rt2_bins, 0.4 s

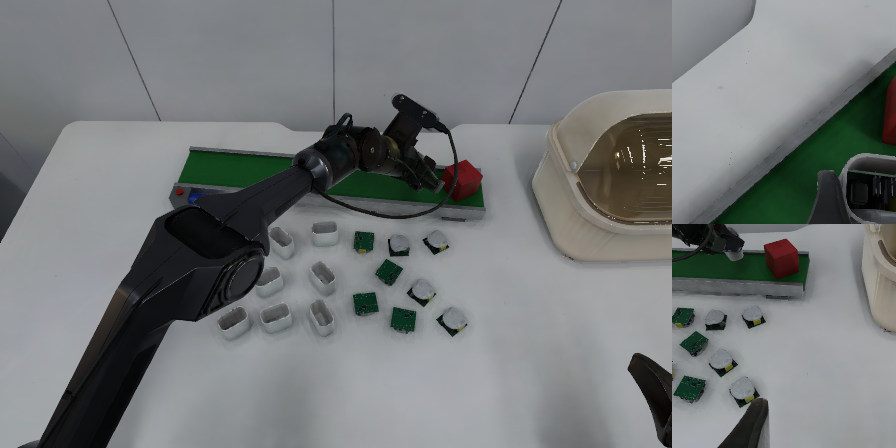R 108 -299 278, 85 10 -51, 7 -99 -7, 99. L 517 -115 113, 50 -55 -67, -74 -68 1, 47. Camera -13 33 677, 58 0 -82, -1 -100 0

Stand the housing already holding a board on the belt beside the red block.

0 146 137 128 115 164 153 0 135 120 110 128 128 128 248
